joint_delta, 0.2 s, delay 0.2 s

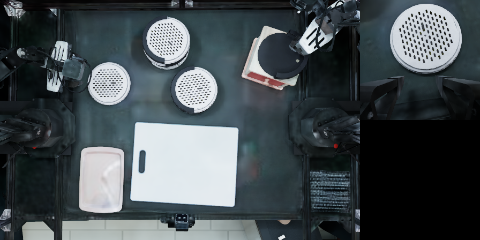R joints -68 -19 33 4 65 -23, 261 -349 161, 14 13 -98, -70 71 -1, 60. L joints 75 -17 58 -30 49 107, 183 335 50, -5 -40 -92, -97 22 -5, 49. Camera 2 -5 867, 3 1 -100, 0 -100 -1

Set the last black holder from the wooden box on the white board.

R478511494505491488501 L524517504502512517501
